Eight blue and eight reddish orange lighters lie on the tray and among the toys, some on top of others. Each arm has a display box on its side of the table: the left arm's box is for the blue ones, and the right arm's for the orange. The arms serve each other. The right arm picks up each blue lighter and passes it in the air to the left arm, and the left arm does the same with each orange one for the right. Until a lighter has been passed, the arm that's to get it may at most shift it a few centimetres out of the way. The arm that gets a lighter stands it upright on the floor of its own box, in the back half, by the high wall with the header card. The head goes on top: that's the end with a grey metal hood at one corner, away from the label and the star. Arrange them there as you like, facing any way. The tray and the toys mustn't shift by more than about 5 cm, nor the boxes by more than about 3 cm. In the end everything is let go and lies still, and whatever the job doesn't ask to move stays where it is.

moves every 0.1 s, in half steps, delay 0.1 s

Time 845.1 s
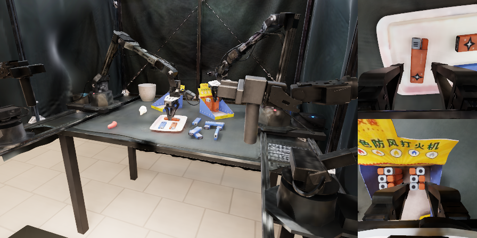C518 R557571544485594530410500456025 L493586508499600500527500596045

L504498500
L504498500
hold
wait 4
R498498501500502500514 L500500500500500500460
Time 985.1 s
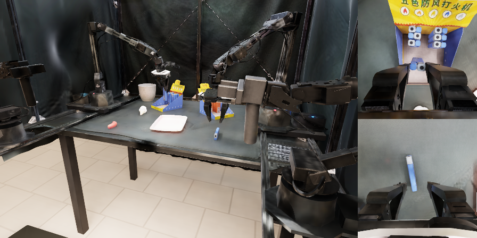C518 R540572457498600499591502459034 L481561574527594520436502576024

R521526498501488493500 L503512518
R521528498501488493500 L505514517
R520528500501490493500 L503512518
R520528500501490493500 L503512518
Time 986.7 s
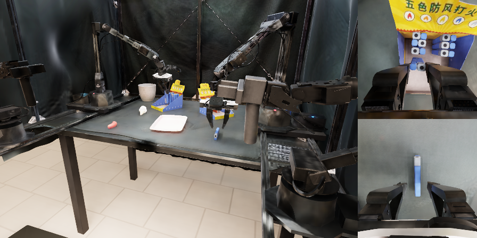C518 R543578457501600499595499469034 L482566577526594521434502575024

hold
hold
R500508500 L502510499
R500518500 L504518500
R499522498 L505524502
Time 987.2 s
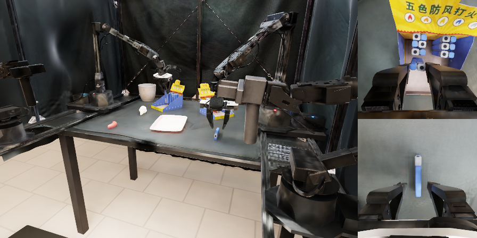C518 R543579457501600499595499469034 L483566577527594521434502575024

R499514498 L501522502
R499512498 L499518503
R499514498 L499518503
R499516498 L499516503
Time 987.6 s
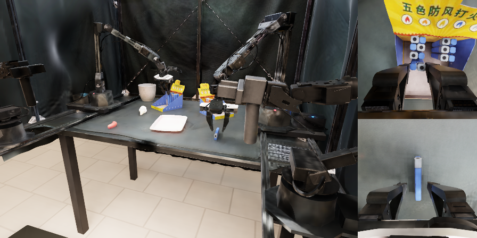C518 R543583457501600499595499469034 L484568578527594521434502575024

R500518500 L498516501
R499514498 L499512503
R499508498 L499510503
R500504500 L499508503
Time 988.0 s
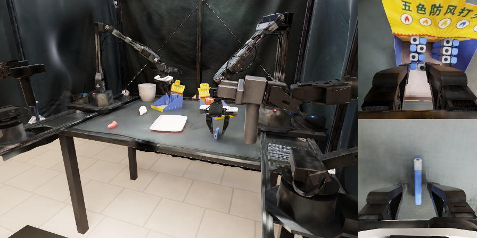C518 R543585456501600499595499469034 L484570578527594521434502575024

L496508502
L497508499
L498506501
L496506500
L497504499
L497504499
L497504499
L497504499
L496502500
L496502500
L496502500
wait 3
R500500500500498500465 L498500501500498500514
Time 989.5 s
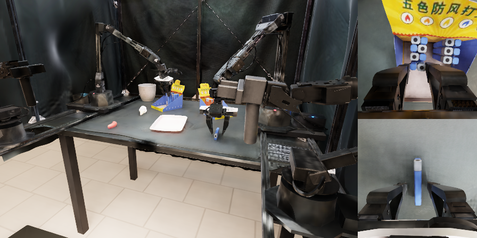C518 R543585456501600499595499469034 L484571578527594521434502575024

R499500498500500500465 L498500501500498500513
R500500500500500500479 L498500501500500500510
R500500500500500500489
R500500500500500500489
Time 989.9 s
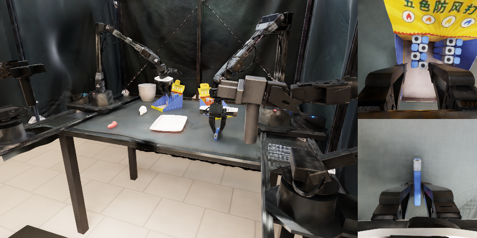C518 R543585456501600499595499470011 L484571579526594521434502575035

R500500500500500500489
R500476500 L501488497
R498452501 L498476496
R485434505499508507490 L495464493
R472426510497518512490 L496456491
R457442516495528518490 L494448487498500496512
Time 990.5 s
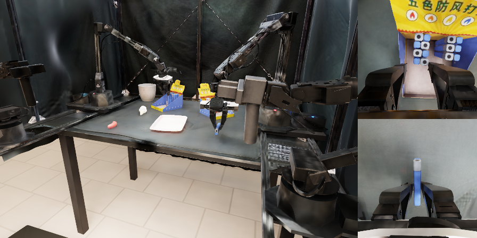C518 R543578457500600499595499468011 L482568578525595521433501574035

R448458525494536522490 L494442481500502496512
R441468530492540523490 L491436474500502496507
R438468533491540526490 L488434466
R440468537491540526490 L496434456499498492500
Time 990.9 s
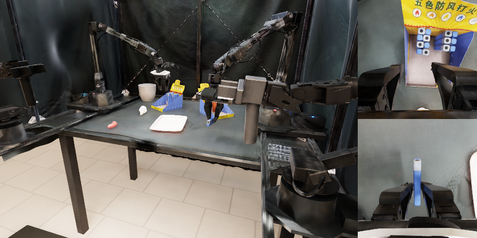C518 R535572461488599497584509447011 L478559576524595521433501574046

R440468537491540526490 L508436448499492487500
R441464539490540528490 L528440440498490486500
R443462540490540526490 L540446437499488483500
R443458544490540526490 L548448434498486481500
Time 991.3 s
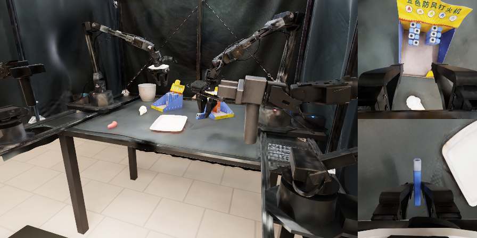C518 R527567467474596496568516428011 L480551567529593522427506568046

R444458546490538528490 L548450434496486480500
R447456549490538528490 L544452431496488480500
R448454551490538528490 L541456430494486481500
R450450555490538528490 L540456426494488481500
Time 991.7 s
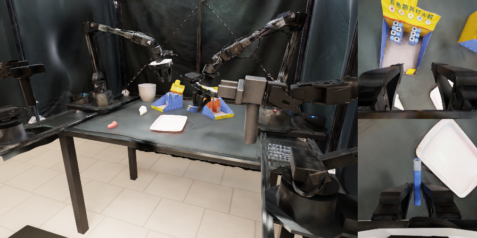C518 R520563473462592498550519416011 L485544558536590523422516560046

R451448558490540528490 L535458426494488481500
R454446559489540529490 L533456425492488482500
R456444560491538530490 L530456424490488482500
R460442563489538531490 L528456423490488482500
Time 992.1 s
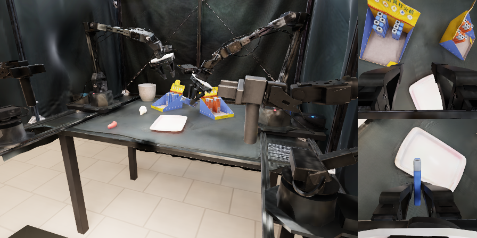C518 R513556483448585504523518405011 L491536545544587522418529549046

R462440564489536531490 L525456422490488482500
R464436568490536533490 L520456421489490481500
R467436569490538533490 L519456422488490481500
R469432570490536533490 L515454419486490482500
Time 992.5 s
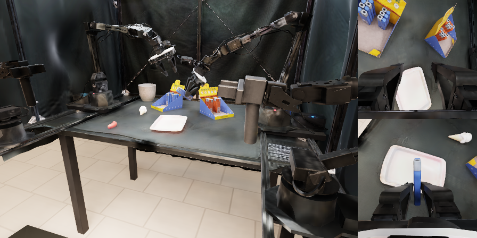C518 R508548493436576511499513401011 L494530532552583520418542538046

R474432570492534532490 L512456423486490482500
R481448552494524522490 L509470446493494488500
R485452546496520521490 L506474454493496490500
R486452543496518521490 L506474458493494490500
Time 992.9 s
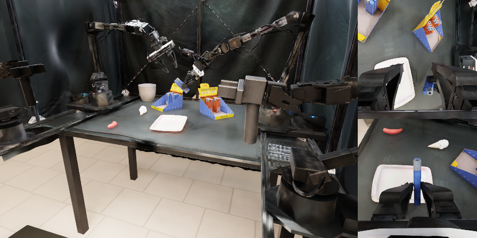C518 R506542501430570517484508402011 L495525524556581518419550530046

R487450545496520521490 L505474456492496491500
R488456542495518519490 L504478459495498493500
R489460535498514516490 L505480467495500493500
R491464530499512513490 L505484472498500494500
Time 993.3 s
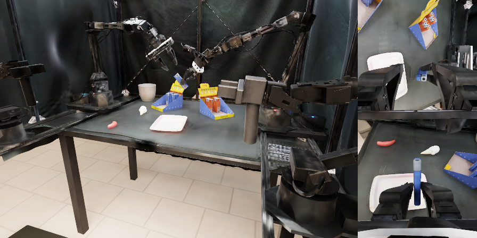C518 R505538506426564522473503404012 L495521518559579516420555524046

R492464527499510513490 L505486476498500494500
R492464527499510513490 L502486475498500494500
R492466527499510513490 L503486477
R491466526499508513490 L502486475498500494500
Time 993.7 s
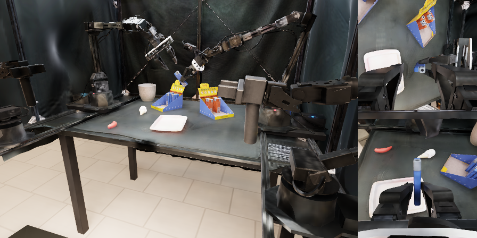C518 R505536508425562524469500405012 L495520516560578516421557522046

R492468523500508511490 L504486479
R493472518501506508490 L505490481
R493476514503504507490 L504492485
R495478513503502507490 L503494488
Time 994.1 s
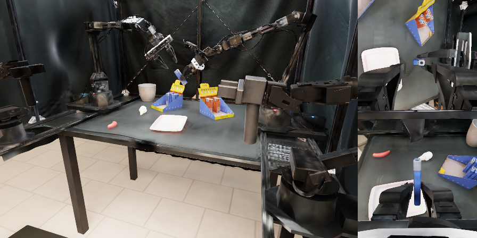C518 R505534510424560526466499406012 L495519515561577515421558520046

R494478511502502506490 L503494488
R497482512 L503494488
R497484508 L502496490
R499490507 L502496495
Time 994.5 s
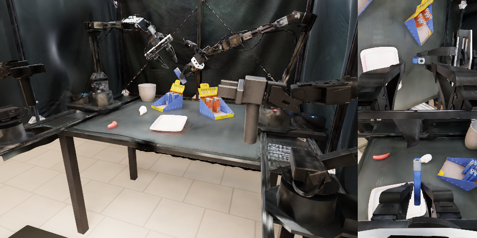C518 R504533511423558527466499406012 L495519514562577515422559521046

R499494503
hold
hold
hold
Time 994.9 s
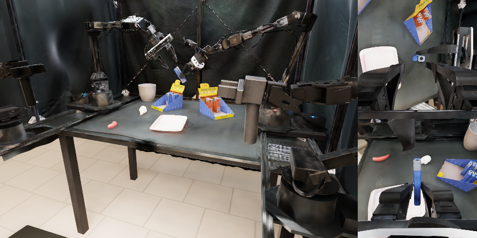C518 R504532512423558527466499406012 L495518513562577515422559521046

hold
R476470495
R455440491501498502490
R462456488
R481484486
R494504492
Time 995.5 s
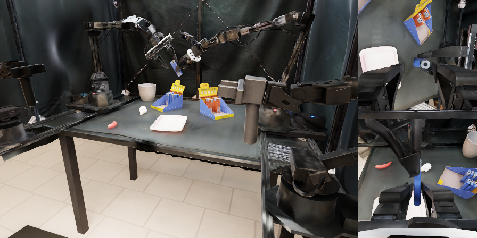C518 R499524512422556528465499406012 L495518513562577515422559522046

R496506495
R496508495
R498508494
R498504494
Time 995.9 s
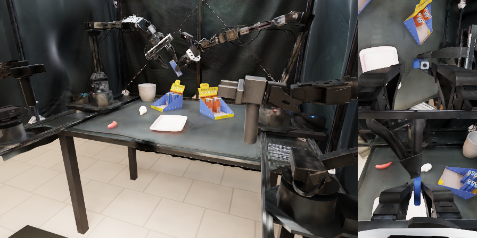C518 R499524512422556528466499406012 L495518513562577515422559522046

R498504496
R498504496
hold
hold
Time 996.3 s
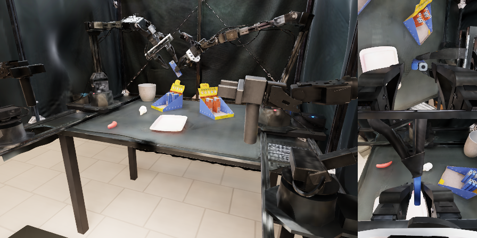C518 R498524511422557527466499406012 L495518513562577515422559522046

hold
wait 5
L500500500498500501460
L501500502498500501460
L501500502500500500468
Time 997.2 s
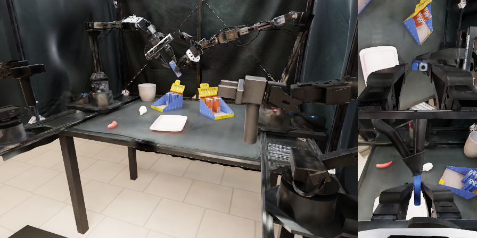C518 R498524511422557527466499406012 L495518513562577515422559521028

L499502503501500502477
L499502503500500500477
L499502503500500500477
R503500501500502500535
R502500499500500500535 L499502503
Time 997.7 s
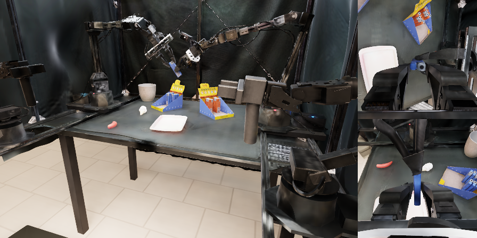C518 R498524511422557527466499406015 L495518513562577514422559521024

R500498500500500500527
R502500499500500500508
hold
hold
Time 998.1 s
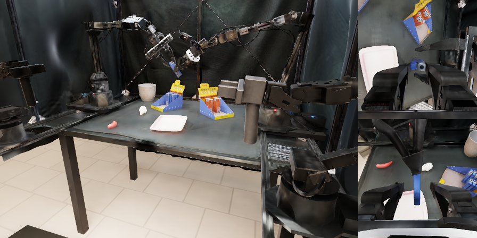C518 R498524511422557527466499406045 L495518513562577514422559521024

hold
R519486494
R536472487
R557478491
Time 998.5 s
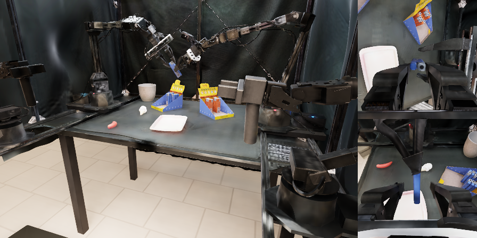C518 R500523510422556528466499406045 L495519513562577515422559521024

R568488497
R550500505
R526502509
R507508506 L483482505503500501490
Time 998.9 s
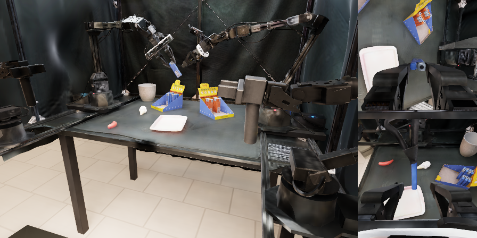C518 R509519509422556527466499406045 L495519513562577515422559521024

R502510506 L466466506506504504490
R502510504 L474488526511508510490
R502510506 L491518541515512515490
R502508504 L504536550515512515490
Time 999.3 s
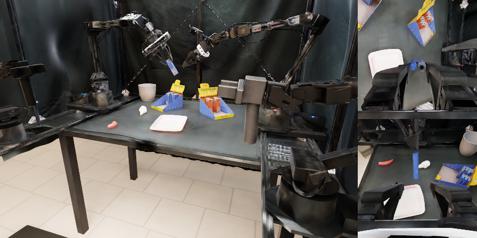C518 R509519509422556527466498406045 L491517517559579517420553529024

R502506504 L505550561514510518490
R501504502 L505554561512512519490
R501504502 L503558562512512519490
L503542542508506514490
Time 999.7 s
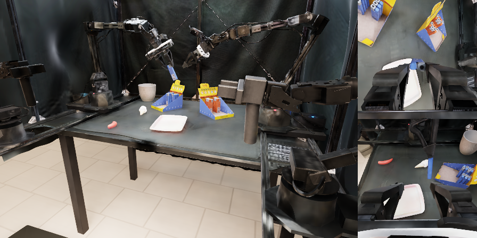C518 R509520509422557527466498406045 L492525529552583520418541540024

L500542541506506515490
L496552545508510518490
L496562561511512519490
L499548542506508515490
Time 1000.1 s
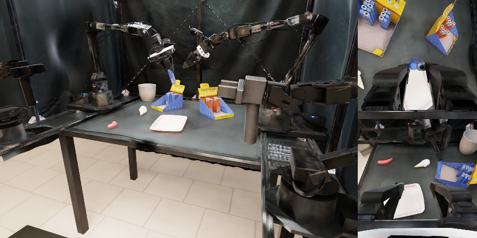C518 R509520509422557527466498406045 L492531536547586521418533546024

L496548541505506515490
L489554546506510519490
L489562559507510521490
L492548543505506515490
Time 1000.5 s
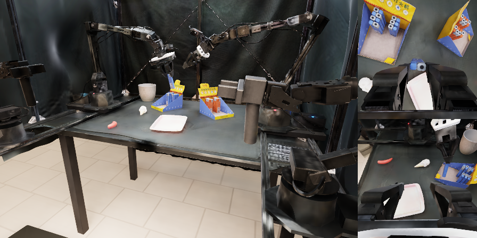C518 R509520510422557527466499406045 L490538545540589522418524553024

L490546542502506514490
L485554546503512516490
L482564558502512521490
L488548542500506515490
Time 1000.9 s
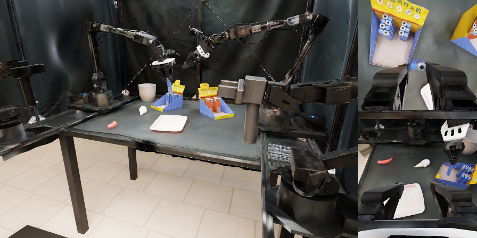C518 R509520510422557527466499406045 L488545553534591523421515559024

L497554534501510513490
L504560533503514512490
L503564538503514512490
L504556533502512510490
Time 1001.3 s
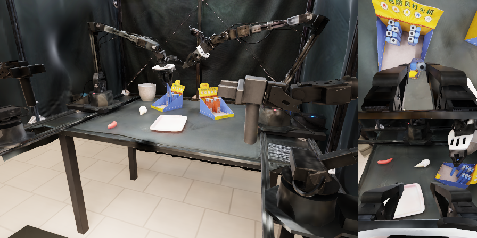C518 R509520510422557527466499406045 L487553561529593522425508566024

L508550523501510508490
L510542513501508506490
L508536509500508504490
L506532508500506504490
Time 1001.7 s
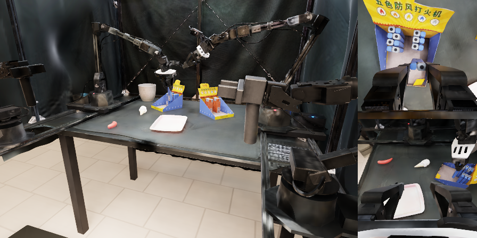C518 R509520510422557527466499406045 L489559565528594522430504571024

L505528507500504504490
L507526506500504504490
L506526504
L506524504499504503490
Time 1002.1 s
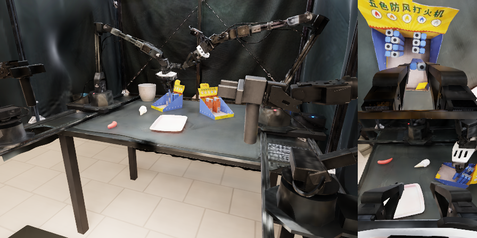C518 R509520510422557527466499406045 L490563567527594521432503574024

L506520504
L505514502
L502512499
L499510498
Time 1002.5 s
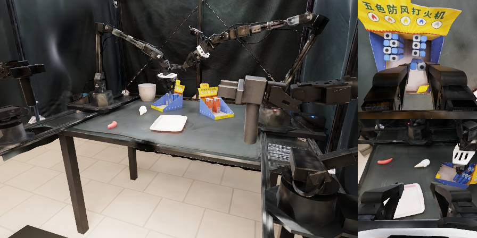C518 R509520510422557527466499406045 L490565568528594521434502575024

L501510497
L501510497
L501510497
L499506498
hold
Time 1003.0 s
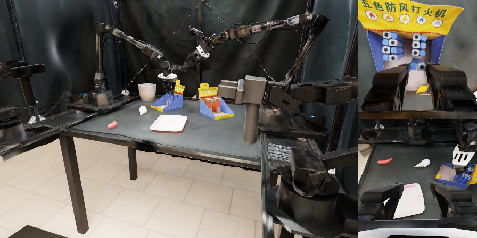C518 R509520510422557527466499406045 L490566567527594521434502575024

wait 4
L503508501
L503516503
L504520505
L502518506
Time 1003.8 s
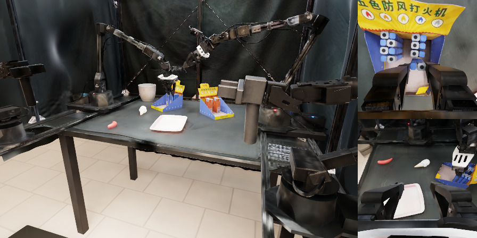C518 R509520510422557527466499406045 L491567568527594520434503575024

L499514503
L502514504
L502514506
L502512506
